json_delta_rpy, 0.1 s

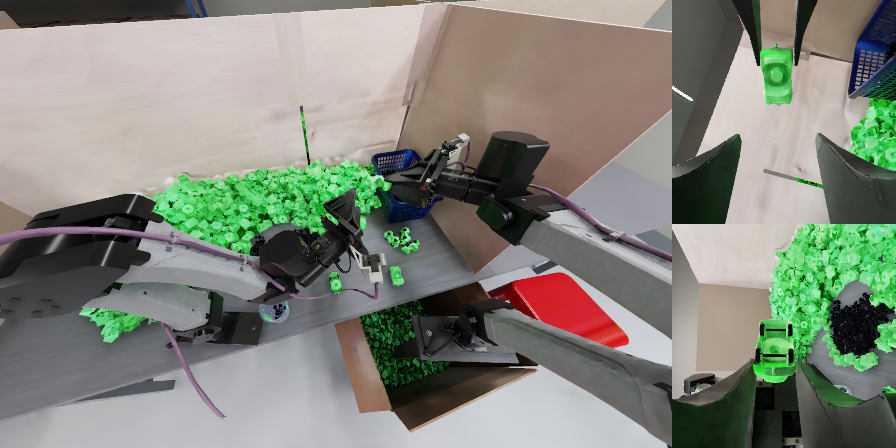R 259 -111 287, 55 82 -16, 7 -24 -97, 31. L 218 -31 262, 67 -71 23, 9 -23 -97, 61. Camera -75 -1 569, 61 3 -79, 3 -100 -2

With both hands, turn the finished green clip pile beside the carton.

{"right": {"grip": 0.29}, "left": {"position": {"x": -0.5, "y": 0.2, "z": -0.3}, "grip": 0.71}}
